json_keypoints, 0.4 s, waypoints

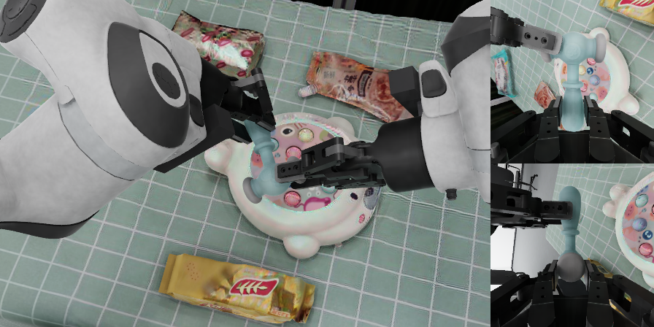R 395 -2 196, -16 83 -53, 28 -47 -84, 30. L 444 66 194, 27 -50 -83, -40 72 -56, 26. Camera 95 -20 842, 42 11 -90, 26 -97 0
{"right": {"points": [414.3, -102.2, 259.2, 387.6, 9.8, 217.0, 401.8, -14.1, 174.9]}, "left": {"points": [412.1, 126.0, 293.6, 434.8, 83.1, 181.4, 453.4, 49.7, 207.5]}}

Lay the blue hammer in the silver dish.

{"right": {"points": [411.8, -100.4, 258.0, 379.1, 20.4, 231.8, 403.7, -21.3, 157.9]}, "left": {"points": [416.7, 127.5, 290.2, 445.9, 78.5, 184.2, 454.2, 63.8, 195.1]}}
